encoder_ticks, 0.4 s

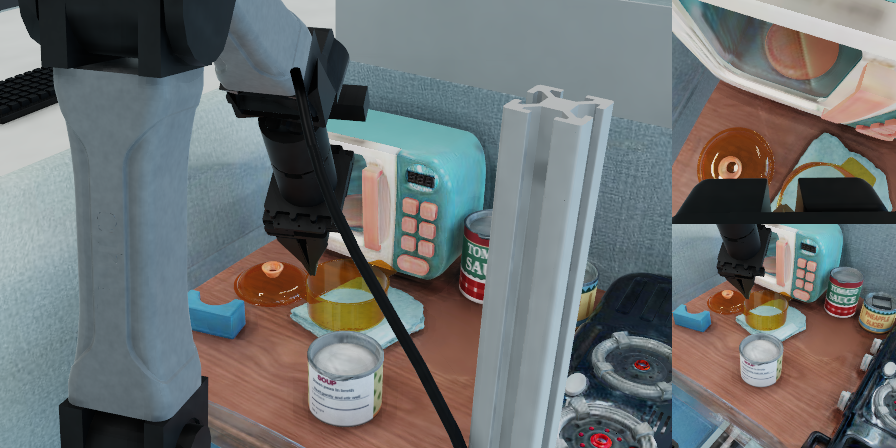R joints 20 102 60 -17 -1 -3, 361 131 58, 48 20 -86, 39 -92 0, 0. Camera -224 -315 511, 71 51 -48, 58 -81 0
2273,3203,2731,1850,2033,2015,0

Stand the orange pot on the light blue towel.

2331,3214,2781,1803,2043,2041,46
